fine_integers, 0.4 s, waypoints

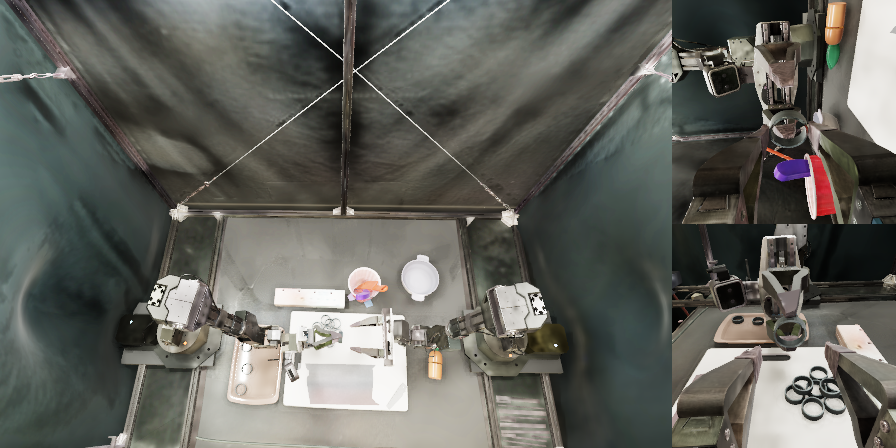R -21 -35 141, -1 100 -1, 100 1 0, 52. L -23 10 141, 0 -100 -2, 1 2 -100, 31. Camera -219 15 1234, 45 1 -89, 2 -100 0
-2121,-3450,14130,-12084,-12224,-11985,5234,-2318,1018,14149,119,22438,-21934,3066

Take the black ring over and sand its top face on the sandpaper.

-2183,-2527,14138,-12080,-12222,-12002,5238,-2340,1006,14245,120,22457,-21917,2442
